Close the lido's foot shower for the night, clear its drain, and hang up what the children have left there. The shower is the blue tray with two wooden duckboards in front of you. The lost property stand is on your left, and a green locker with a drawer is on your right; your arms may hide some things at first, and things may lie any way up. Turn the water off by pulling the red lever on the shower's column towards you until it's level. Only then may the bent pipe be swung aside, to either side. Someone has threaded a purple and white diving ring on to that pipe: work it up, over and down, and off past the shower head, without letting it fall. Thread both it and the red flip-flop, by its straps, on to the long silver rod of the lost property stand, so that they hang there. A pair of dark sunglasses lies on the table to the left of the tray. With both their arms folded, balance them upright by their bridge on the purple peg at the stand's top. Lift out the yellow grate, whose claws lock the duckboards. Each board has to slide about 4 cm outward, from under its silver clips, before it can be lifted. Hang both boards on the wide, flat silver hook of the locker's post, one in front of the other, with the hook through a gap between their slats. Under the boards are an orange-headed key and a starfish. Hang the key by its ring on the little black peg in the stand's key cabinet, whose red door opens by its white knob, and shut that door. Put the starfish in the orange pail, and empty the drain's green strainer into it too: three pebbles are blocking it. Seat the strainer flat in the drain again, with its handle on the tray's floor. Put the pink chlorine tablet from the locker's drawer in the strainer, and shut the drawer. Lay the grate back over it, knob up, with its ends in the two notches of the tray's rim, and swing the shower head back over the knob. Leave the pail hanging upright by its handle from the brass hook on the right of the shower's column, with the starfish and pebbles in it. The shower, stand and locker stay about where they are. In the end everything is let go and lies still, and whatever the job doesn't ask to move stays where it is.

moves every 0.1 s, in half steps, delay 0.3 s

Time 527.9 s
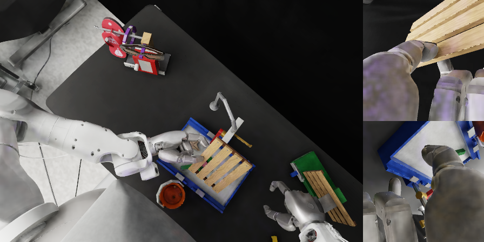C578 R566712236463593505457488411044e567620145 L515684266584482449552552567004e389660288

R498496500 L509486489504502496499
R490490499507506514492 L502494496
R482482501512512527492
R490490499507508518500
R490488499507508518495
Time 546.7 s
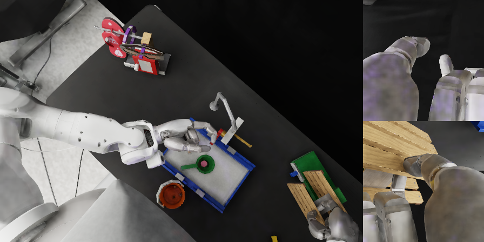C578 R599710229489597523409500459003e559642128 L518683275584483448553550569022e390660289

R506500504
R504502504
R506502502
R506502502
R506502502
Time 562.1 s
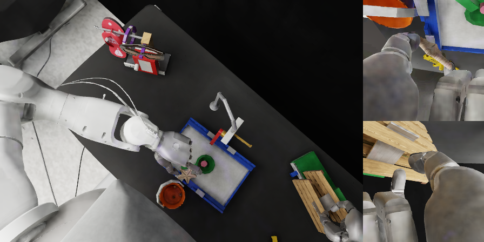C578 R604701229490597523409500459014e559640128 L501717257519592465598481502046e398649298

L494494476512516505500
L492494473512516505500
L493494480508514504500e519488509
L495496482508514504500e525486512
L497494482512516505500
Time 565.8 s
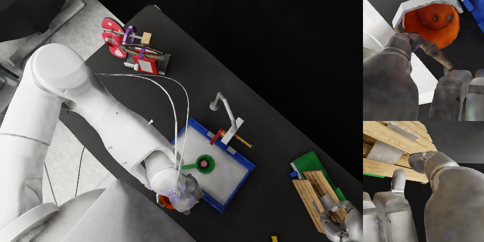C578 R604701229490597523409500459014e559640128 L495719238485598510580518443046e433634304

L500510502502500500500
L500510500
L498510500502498500500e518488497
L498510500e520484497
L502508502504500500500
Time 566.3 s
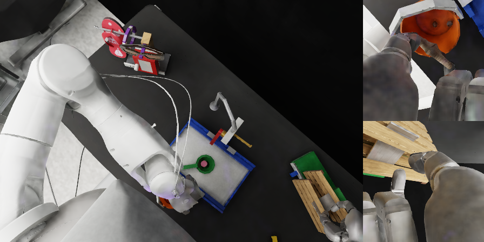C578 R604701229490597523409500459014e559640128 L495722238486598513580519444046e436633303

L500508500
L500508500
L500508502
L500504500
L500504500e514486497
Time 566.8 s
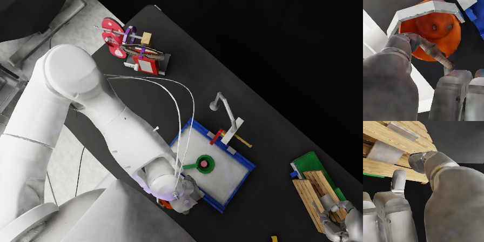C578 R604701229490597523409500459014e559640128 L494725239485598515581521445045e439631303

L500508500e518486497
L502506500
L500508500
L500508500
L500506500
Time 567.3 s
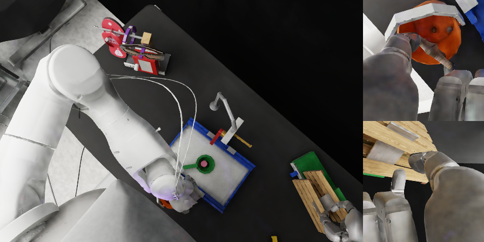C578 R604701229490597523409500459014e559640128 L494726239485598515581521445045e441630302

L500504500
Le508492499
Le508492499
hold
hold
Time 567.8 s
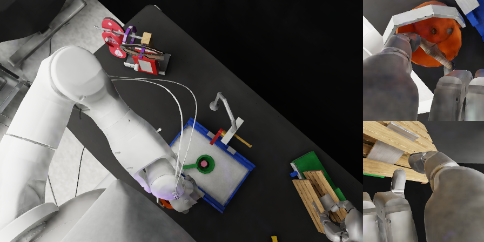C578 R604701229490597523409500459014e559640128 L494728238485598515581521445045e442631302

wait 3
L500500502
hold
L500500500502500500514
L500500502502500500511
L500498502
L500500500e506490498
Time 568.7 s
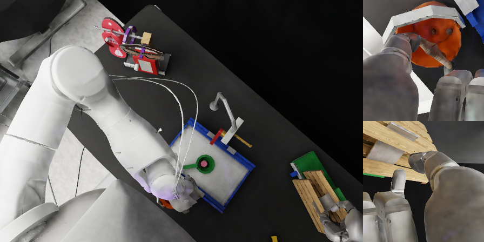C578 R604701229490597523409500459014e559640128 L494728239485598516581521445047e443630302

L500488500e504484500
L502474500
L500472502
L500476502
L500476502
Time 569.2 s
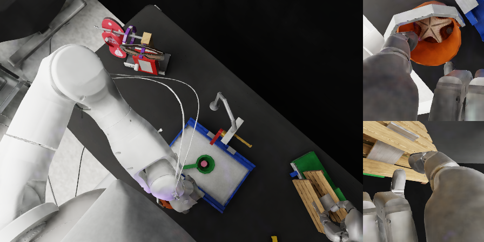C578 R604701229490597523409500459014e559640128 L494725239485598516581521445050e443628302

L500474500
L500472500
L500476502
L500488502
hold
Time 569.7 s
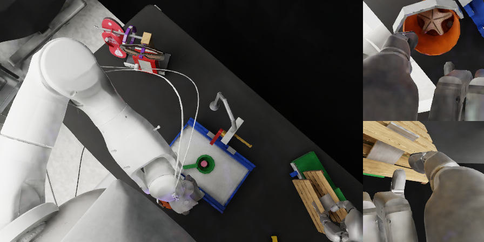C578 R604701229490597523409500459014e559640128 L494718239485598516581521445050e441624303

hold
hold
R493500490502496500500 L499494510496496498500
R483498481502492500500 L501490518494494496500
R483498477502492500500 L501488520494492496500
R483500479502494498500 L501488520494492496500
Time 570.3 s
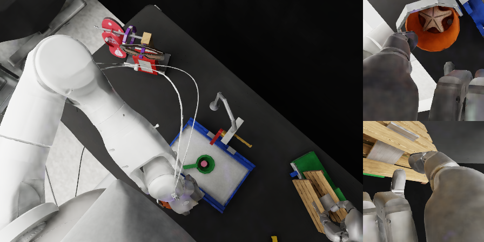C578 R603701228489597524410500457014e559639127 L494716239486598514581520445050e439622303

R483500477502494498500 L501488520494492498500
R483500477502492500500 L499488520494492498500
R485500479502492498500 L499488518494492496500
R487504479502494498515 L501488518494492496500
R487508479500496500515 L501488518494492496500
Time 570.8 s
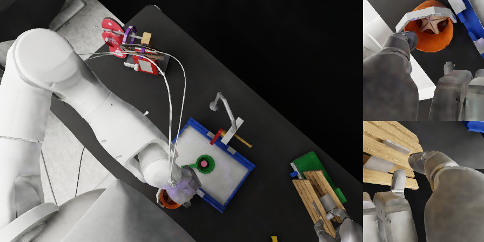C578 R599701223488596525413502451014e556634121 L495713245488599508586514451050e430621305

R485508477500494500507 L501488520494492496500
R487508477502494500500 L499488520494492498500
R487510477502494500500 L499488520494492498500
R485510477 L501488520494492496500
R489508479500496500500 L501490516494494496500
